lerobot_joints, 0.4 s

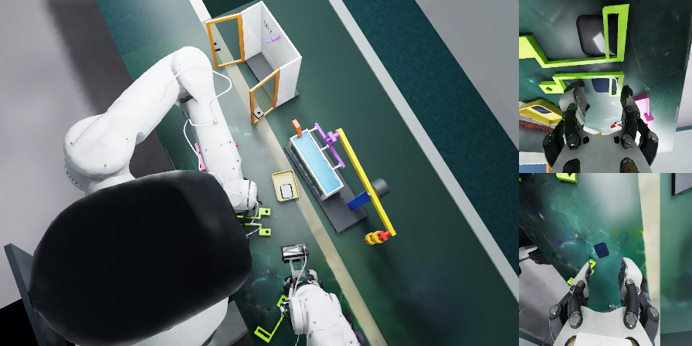R joints 40 -55 -69 -129 -1 9 24, 270 -162 107, 9 24 -97, 95 -32 0, 50. L joints 17 -57 24 -116 49 -25 -65, 204 116 17, -2 2 -100, -86 52 3, 60. Camera 187 -75 1213, 10 21 -97, 90 -45 0
{"right_j1.pos": 39.6, "right_j2.pos": -54.8, "right_j3.pos": -69.0, "right_j4.pos": -129.3, "right_j5.pos": -0.5, "right_j6.pos": 8.8, "right_j7.pos": 23.5, "right_grip.pos": 41, "left_j1.pos": 17.2, "left_j2.pos": -56.8, "left_j3.pos": 23.9, "left_j4.pos": -115.7, "left_j5.pos": 48.9, "left_j6.pos": -25.4, "left_j7.pos": -65.4, "left_grip.pos": 50}

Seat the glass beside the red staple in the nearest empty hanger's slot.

{"right_j1.pos": 39.6, "right_j2.pos": -54.8, "right_j3.pos": -69.0, "right_j4.pos": -129.3, "right_j5.pos": -0.5, "right_j6.pos": 8.8, "right_j7.pos": 23.5, "right_grip.pos": 41, "left_j1.pos": 17.9, "left_j2.pos": -57.4, "left_j3.pos": 24.2, "left_j4.pos": -114.7, "left_j5.pos": 49.4, "left_j6.pos": -25.4, "left_j7.pos": -64.9, "left_grip.pos": 51}
